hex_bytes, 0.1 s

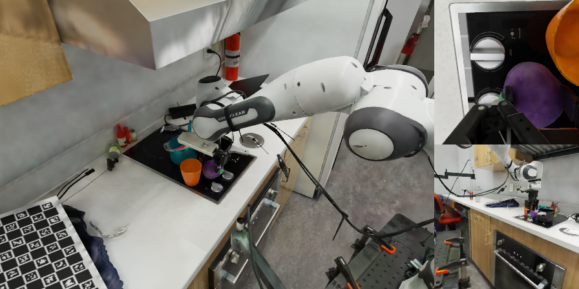R -20 669 741, 0 100 -1, -83 1 56, 56. Camera 722, 0 61 80, 100 -1 0

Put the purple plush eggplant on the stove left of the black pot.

800800800800800800247
